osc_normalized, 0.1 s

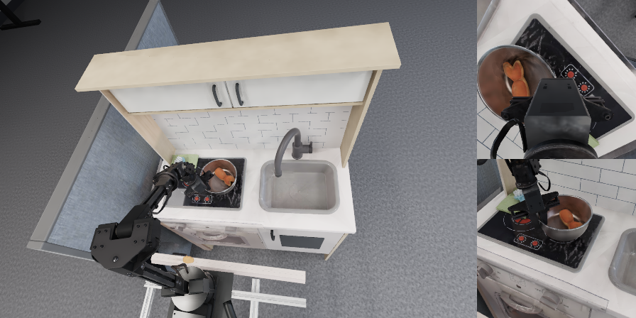R 279 32 67, 10 -11 -99, -71 69 -15, 5. Camera 9 -250 746, 47 24 -85, 14 -97 -19

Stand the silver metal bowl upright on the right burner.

[0.008, 0.013, -0.013, 0.000, 0.000, 0.000, 1.00]
